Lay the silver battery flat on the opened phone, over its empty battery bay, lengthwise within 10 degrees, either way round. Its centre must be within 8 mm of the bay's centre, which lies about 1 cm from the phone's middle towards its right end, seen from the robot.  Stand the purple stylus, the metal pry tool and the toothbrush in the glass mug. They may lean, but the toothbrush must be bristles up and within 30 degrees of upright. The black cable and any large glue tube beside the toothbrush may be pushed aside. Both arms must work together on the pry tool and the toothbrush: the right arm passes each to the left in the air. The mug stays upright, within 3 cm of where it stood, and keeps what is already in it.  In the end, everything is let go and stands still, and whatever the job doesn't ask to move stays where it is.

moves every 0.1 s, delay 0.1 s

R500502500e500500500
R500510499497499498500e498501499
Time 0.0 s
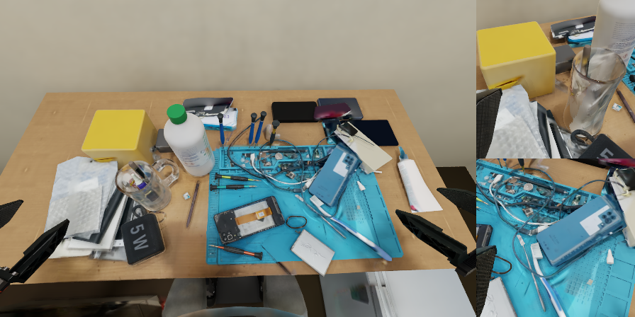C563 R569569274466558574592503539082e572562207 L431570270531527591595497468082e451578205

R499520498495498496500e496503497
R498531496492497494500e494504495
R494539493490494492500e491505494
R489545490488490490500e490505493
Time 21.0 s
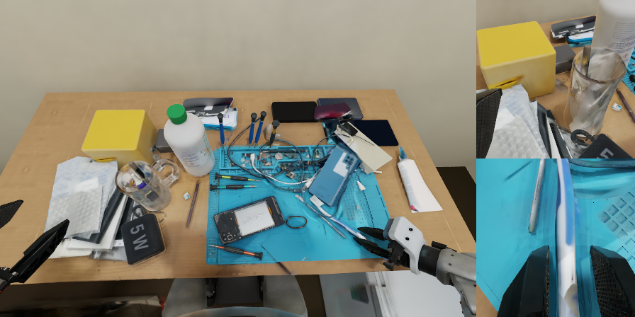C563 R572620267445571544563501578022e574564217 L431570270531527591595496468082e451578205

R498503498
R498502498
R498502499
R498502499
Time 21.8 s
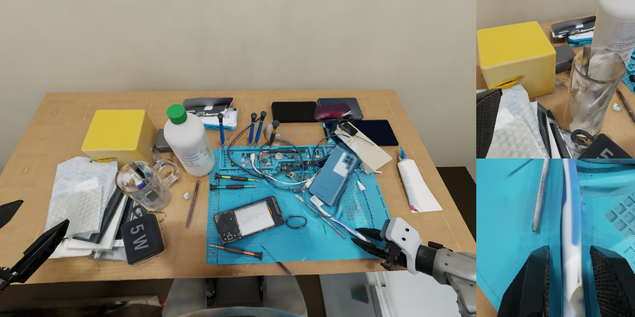C563 R572621267444571543562501579022e574565217 L431570270531527591595496468082e451578205

hold
R500500500500500500478
R500499500500500500478
R500499500500500500491
R500499500500500501491
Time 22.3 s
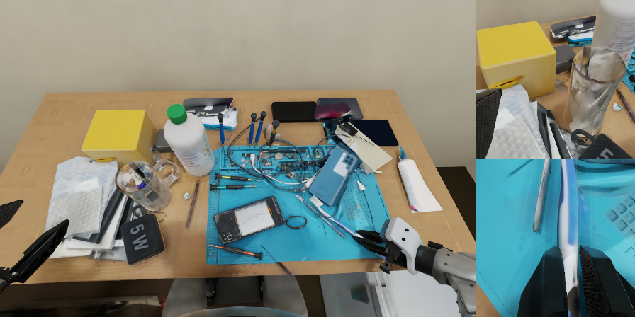C563 R572621267444571543562501579009e574565217 L431570270531527591595496468082e451578205

R500499501501500500491
R500495498493503503491
R499489496486504506491
R498486494482506510491
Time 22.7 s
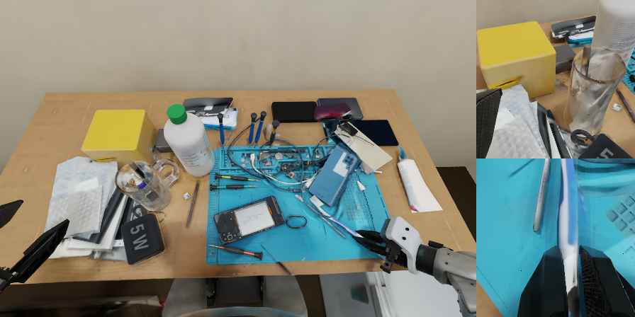C563 R572621266444572540562505578009e575564217 L431570270531527591595496468082e451578205

R497487493481508511491
R496489491481509512491
R496490490480508512491
R496491488481509513491
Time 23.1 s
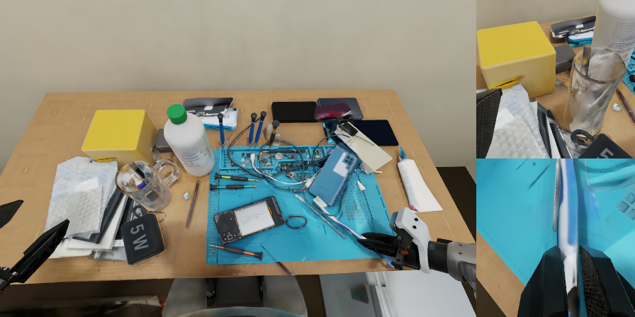C563 R571616263438573528567529569009e577560218 L431570270531527591595496468082e451578205

R497491486481509513491
R498491485483509512491
R500492484485508510491e506487503
R500493484487508509491e506487502
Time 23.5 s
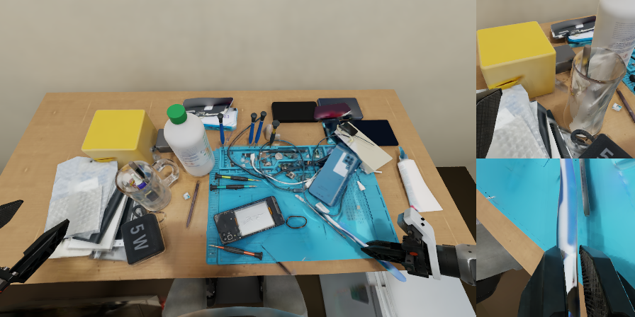C563 R570613259431570519567551554009e579557219 L431570270531527591595496468082e451578205

R502494484491506506491
R502495484494505504491
R504495485496503502491
R505493487497503502491
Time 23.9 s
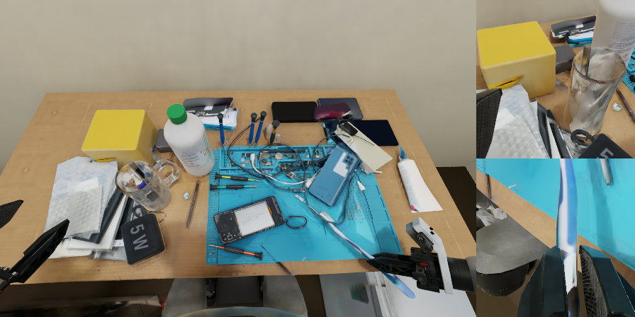C563 R571611253428567516566561543009e580554218 L431570270531527591595496468082e451578205

R505493488498502502491
R506493487497502501491e503487497
R505495492e504488500
R499488492504497496491
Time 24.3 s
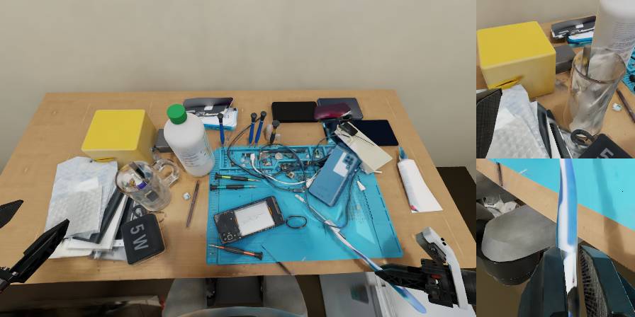C563 R572609248427567514566564540009e581550216 L431570270531527591595496468082e451578205

R493482490510493493491
R489475496516488490491
R488473509520486489491
R487474512520485488491e495470486
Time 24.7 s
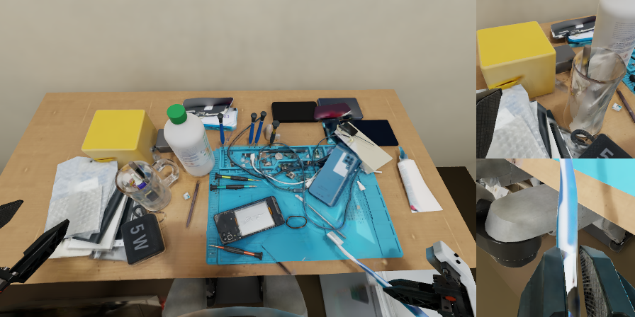C563 R570604242432572514568555549009e581541210 L431570270531527591595496468082e451578205

R488474511519485488491
R488475510519485488491
R488475509519486488491
R493483506513490491491
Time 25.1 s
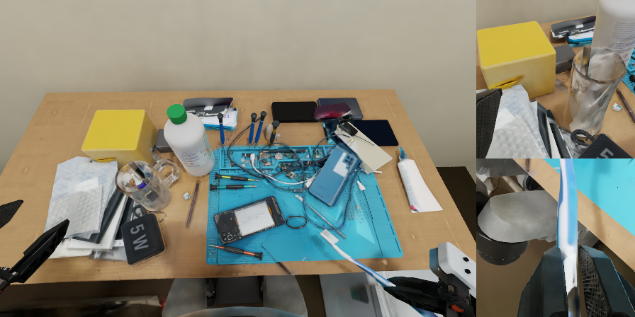C563 R566596243439577518563534569009e579532205 L431570270531527591595496468082e451578205

R498491505507495495491
R502498503503499498491
R503500500
R503500500
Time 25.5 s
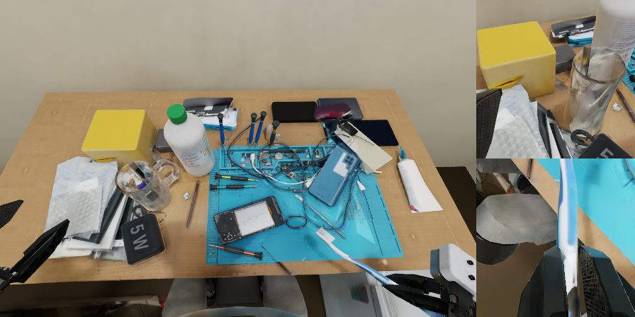C563 R564593245441578520560525576009e577529203 L431570270531527591595496468082e451578205

R503500499
R503500499
R502500499
hold
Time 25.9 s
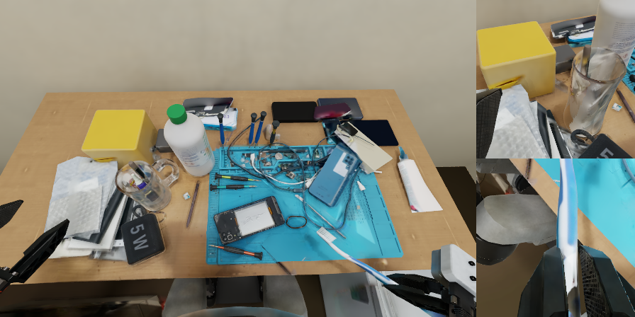C563 R564593245442579521560524576009e577530202 L431570270531527591595496468082e451578205

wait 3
R500501501e500501500
R500502503503502501491e499505498
R498505507506504503491e498512495
R495508510510506505491e497519492
R491511513512507507491e495526492
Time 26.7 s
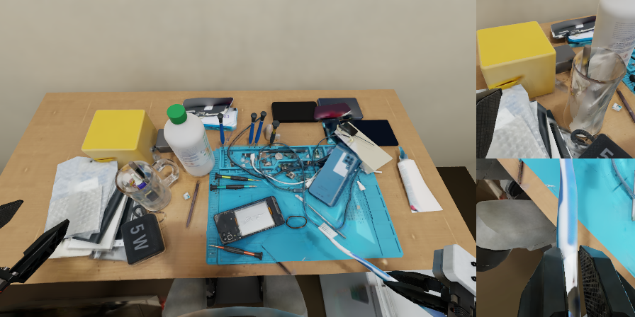C563 R564594248441575529563520575009e576534201 L431570270531527591595496468082e451578205

R487514516514507509491e494532493
R480516521516507512491e493539496
R471516525517506515491e491543500
R462515529518505518491e488547505
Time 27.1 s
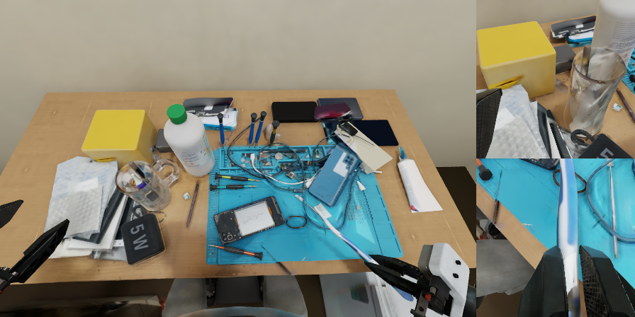C563 R560598255437562547568514572009e573545199 L431570270531527591595496468082e451578205

R452511533519502520491e486549511
R442506535520499522491e484549517
R433499536520496523491e481547523
R426491534519492523491e479544528
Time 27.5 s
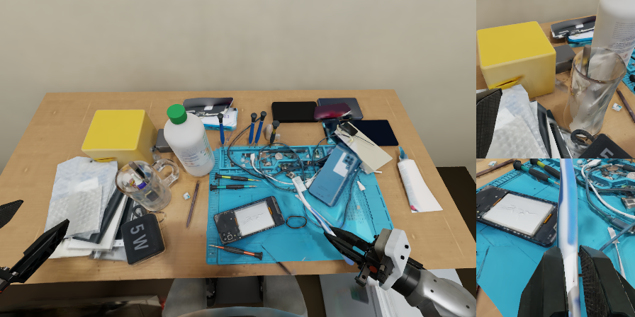C563 R543601268428531562568512573009e568562203 L431570270531527591595496468082e451578205

R422483531519489522491e478539532
R420475525519487521491e477533534
R422469517518486520491e477527535
R427465509517485518491e478521533
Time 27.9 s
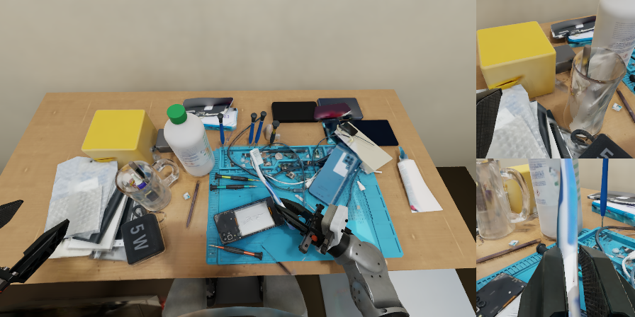C563 R518595280419495558557511581009e560576214 L431570270531527591595496468082e451578205

R435465502516485515491e480515530
R445467498514486512491e482511526
R457473495511488509491e486507520
R471481493507491506491e491504513
